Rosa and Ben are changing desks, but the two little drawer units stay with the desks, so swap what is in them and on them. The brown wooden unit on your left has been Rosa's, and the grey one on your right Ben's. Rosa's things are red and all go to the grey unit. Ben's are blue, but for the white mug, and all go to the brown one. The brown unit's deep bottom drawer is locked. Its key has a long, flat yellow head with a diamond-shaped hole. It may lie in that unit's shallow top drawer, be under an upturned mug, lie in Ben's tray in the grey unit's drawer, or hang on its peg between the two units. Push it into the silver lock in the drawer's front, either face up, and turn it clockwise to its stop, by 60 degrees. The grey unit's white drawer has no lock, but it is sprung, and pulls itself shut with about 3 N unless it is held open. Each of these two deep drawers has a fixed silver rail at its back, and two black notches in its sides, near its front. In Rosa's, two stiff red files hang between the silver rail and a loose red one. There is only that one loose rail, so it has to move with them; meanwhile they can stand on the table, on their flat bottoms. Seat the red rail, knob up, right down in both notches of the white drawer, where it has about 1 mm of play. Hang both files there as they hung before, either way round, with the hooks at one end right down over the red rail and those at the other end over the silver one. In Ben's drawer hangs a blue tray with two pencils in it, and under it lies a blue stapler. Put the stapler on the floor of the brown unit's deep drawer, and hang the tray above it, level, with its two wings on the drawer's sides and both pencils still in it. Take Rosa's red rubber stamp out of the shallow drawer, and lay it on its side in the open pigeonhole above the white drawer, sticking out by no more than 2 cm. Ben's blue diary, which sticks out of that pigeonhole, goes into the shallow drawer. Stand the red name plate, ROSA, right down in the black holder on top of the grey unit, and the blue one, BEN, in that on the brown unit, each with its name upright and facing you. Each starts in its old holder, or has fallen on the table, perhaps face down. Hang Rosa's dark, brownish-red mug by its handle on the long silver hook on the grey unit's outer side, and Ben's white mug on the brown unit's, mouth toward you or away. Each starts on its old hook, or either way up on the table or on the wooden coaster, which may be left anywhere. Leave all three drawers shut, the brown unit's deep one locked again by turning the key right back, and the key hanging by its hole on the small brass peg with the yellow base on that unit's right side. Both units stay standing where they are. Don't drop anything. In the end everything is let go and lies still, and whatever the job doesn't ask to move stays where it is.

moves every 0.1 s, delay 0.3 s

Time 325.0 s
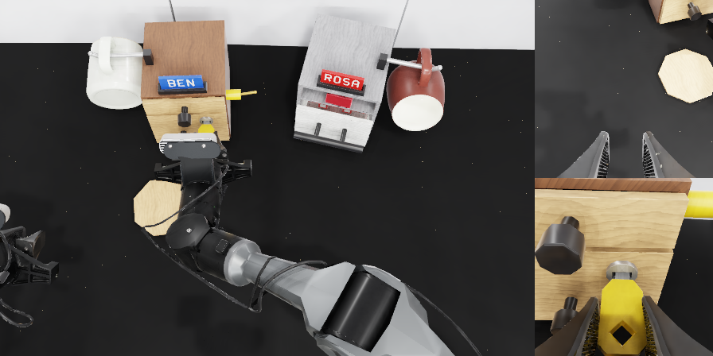C566 R476701359497541591600500504026 L423677310514576563598500478022

R523469499497505527500
R522467500497505528500
R520469501498504527500
R519472501498504527500
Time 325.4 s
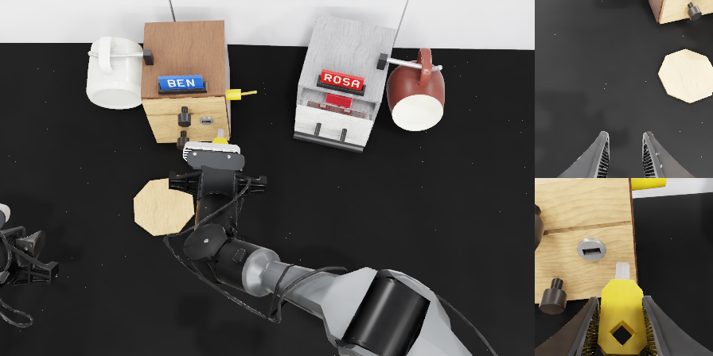C566 R482701354495546589599515498026 L423677310514576563598500478022

R518475503498504527500
R518476505498504527500
R518479509498503526500
R518481511497503526500
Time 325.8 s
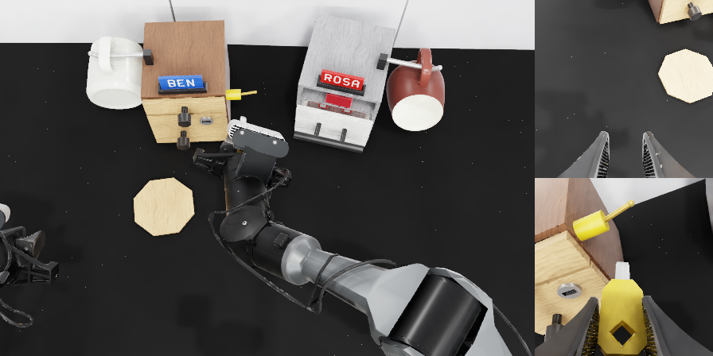C566 R491694356488548587591541490026 L423677310514576563598500478022

R517484514497503526500
R516486515497503526500
R511488516498503526500
R507489516498503526500
